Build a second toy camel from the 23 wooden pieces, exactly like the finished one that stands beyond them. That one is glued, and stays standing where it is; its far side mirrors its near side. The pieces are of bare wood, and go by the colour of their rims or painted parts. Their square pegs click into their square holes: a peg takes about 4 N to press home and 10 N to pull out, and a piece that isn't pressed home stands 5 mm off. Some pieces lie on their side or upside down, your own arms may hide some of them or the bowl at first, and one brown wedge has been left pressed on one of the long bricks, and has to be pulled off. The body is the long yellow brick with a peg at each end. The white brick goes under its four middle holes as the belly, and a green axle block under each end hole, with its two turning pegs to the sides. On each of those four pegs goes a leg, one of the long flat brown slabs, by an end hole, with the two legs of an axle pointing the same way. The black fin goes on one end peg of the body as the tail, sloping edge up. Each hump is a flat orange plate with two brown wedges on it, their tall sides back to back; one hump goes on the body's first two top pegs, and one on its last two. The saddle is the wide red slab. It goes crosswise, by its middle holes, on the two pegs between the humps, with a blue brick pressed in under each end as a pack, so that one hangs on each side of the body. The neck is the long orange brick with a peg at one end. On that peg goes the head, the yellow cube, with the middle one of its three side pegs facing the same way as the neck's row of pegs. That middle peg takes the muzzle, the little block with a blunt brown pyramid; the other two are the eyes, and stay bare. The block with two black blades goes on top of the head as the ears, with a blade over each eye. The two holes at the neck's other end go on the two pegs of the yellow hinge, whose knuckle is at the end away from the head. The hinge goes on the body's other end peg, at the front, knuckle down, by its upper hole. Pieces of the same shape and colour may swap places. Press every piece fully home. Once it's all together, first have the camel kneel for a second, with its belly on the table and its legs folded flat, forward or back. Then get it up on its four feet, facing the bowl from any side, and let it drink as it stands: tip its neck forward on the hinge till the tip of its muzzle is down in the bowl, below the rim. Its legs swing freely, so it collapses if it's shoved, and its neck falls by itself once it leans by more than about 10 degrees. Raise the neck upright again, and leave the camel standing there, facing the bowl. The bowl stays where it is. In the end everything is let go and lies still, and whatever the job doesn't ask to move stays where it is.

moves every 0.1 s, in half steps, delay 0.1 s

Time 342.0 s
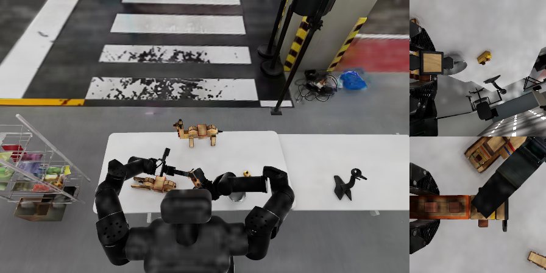C558 R496833363471588539580500560031e587734327 L488819376594533493527413458042e404734330

R487482521506500504490 L510512475496504500490
R487482519504502504490 L510512475494504500490
R487482519504502504490 L508512475494504500490
R489486515 L505508482
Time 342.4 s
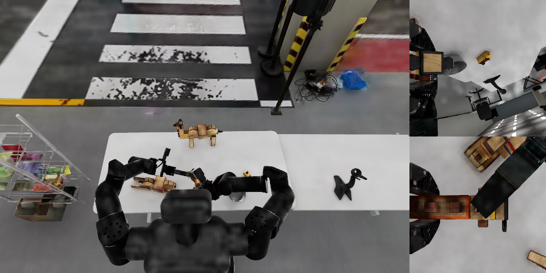C558 R496833364471587539580500560031e587734327 L488819376594533493527413458042e404734330

R491490511502500502490 L501506488498502500490
R494494504 L501506490
R496496502 L499504492
R498498500 L500502496
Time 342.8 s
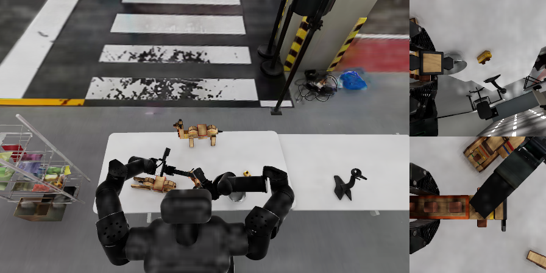C558 R496833364471587539580500560031e587734327 L488819376594532492527413458042e404734330

R500502496500500500490 L498502498500500502490
R500502496 L500504496
R500502496 L500504496
L500504498
